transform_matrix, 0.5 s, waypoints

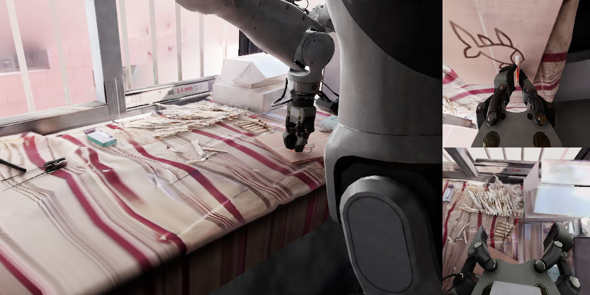R 459 -243 224, 82 13 -56, 14 -99 -3, 121. L 229 -85 27, 0 0 -100, -97 26 0, 4. Camera -286 621 397, 69 -60 -40, -65 -76 1
right matrix: 0.554 0.136 0.822 0.459 0.053 -0.990 0.128 -0.243 0.831 -0.028 -0.556 0.224; gripper: 0.121
left matrix: -0.260 -0.966 -0.001 0.229 -0.966 0.260 -0.003 -0.085 0.003 0.000 -1.000 0.027; gripper: 0.004

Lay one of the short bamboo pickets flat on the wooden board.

left matrix: -0.265 -0.964 0.001 0.227 -0.964 0.265 -0.002 -0.085 0.002 -0.001 -1.000 0.021; gripper: 0.000
